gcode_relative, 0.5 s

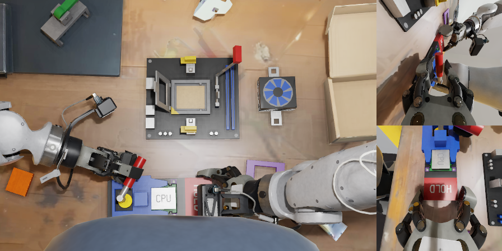R 219 -34 19, -7 77 -64, 100 9 0, 87. L 259 102 59, -20 -91 -35, -14 -33 93, 22. Camera 197 -6 1036, 16 1 -99, 6 -100 0

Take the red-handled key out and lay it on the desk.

T1 G91 G1 X0.0 Y0.0 Z0.0 A0.0 B0.0 C0.0 S47.0
T2 G91 G1 X-2.9 Y-6.4 Z0.8 A0.1 B0.0 C-6.4 S0.0
